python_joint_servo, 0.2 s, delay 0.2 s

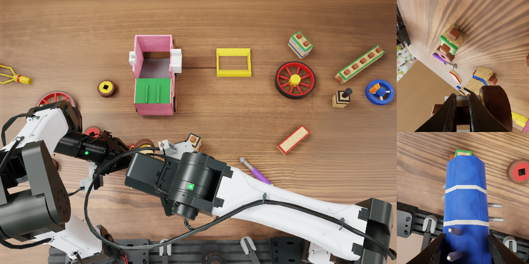R joints 71 96 92 -80 5 54, 123 49 211, 12 7 -99, 27 -96 -3, 34. L joints 14 102 54 -71 48 -101, 220 181 95, -12 -80 -59, 72 33 -60, 13. Camera 20 23 905, 32 0 -95, -2 -100 -1
right.servo_j([1.244, 1.671, 1.610, -1.397, 0.087, 0.948])
right.gripper.move(0.034)
left.servo_j([0.250, 1.787, 0.950, -1.243, 0.831, -1.771])
left.gripper.move(0.013)

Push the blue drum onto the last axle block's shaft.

right.servo_j([1.336, 1.790, 1.655, -1.308, 0.134, 0.938])
right.gripper.move(0.000)
left.gripper.move(0.000)
